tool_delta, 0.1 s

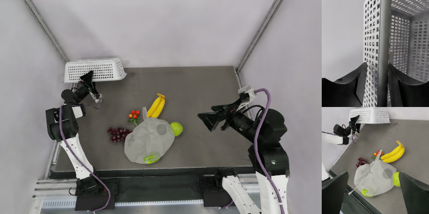R 177 560 300, -65 14 75, 72 43 55, 87. L -380 781 648, 63 -14 76, 2 99 16, 33. Camera 969, 1 87 49, 100 -1 0

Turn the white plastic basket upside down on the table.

R500500500 L516480483498481501503
